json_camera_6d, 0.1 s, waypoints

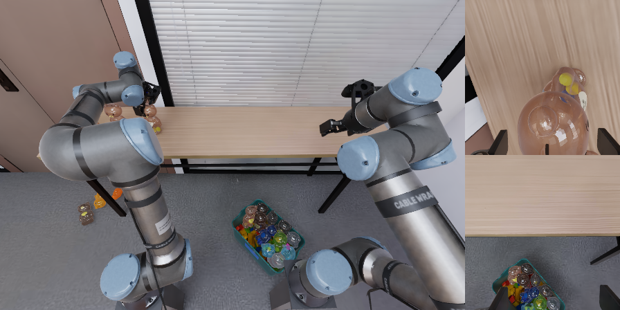R 348 -73 703, -3 20 98, 100 -2 4, 88. L -428 -232 1047, -10 38 92, -23 89 -39, 87. Camera 1559, 2 -64 -77
{"right": {"position": [0.348, -0.073, 0.703], "rotation": [-0.023, -0.980, 0.198, 0.999, -0.015, 0.038], "gripper": 0.088}, "left": {"position": [-0.428, -0.232, 1.047], "rotation": [0.968, 0.251, 0.003, -0.230, 0.890, -0.393], "gripper": 0.087}}

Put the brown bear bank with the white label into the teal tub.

{"right": {"position": [0.348, -0.073, 0.703], "rotation": [-0.023, -0.980, 0.197, 0.999, -0.015, 0.038], "gripper": 0.088}, "left": {"position": [-0.429, -0.226, 1.059], "rotation": [0.965, 0.261, 0.003, -0.238, 0.887, -0.396], "gripper": 0.087}}
